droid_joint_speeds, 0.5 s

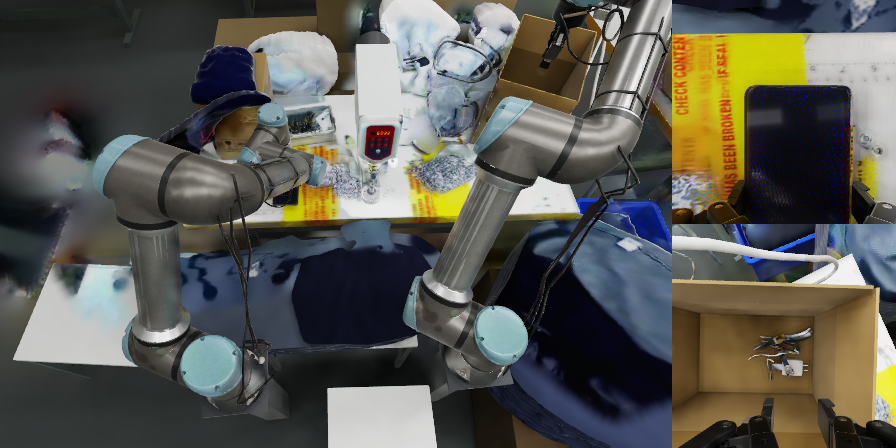R joints 57 -53 39 -76 -90 -93, 684 -596 346, -1 1 -100, -87 50 2, 40. L joints 63 -60 103 -133 -90 -22, 591 154 11, 0 0 -100, 8 100 0, 83. Camera -178 48 1096, 48 -3 -87, -10 -100 -2

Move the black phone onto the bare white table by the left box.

[0.00, 0.00, 0.00, 0.00, 0.00, 0.00, 0.54, 0.15, -0.15, 0.02, 0.13, 0.00, 0.15, 0.21]
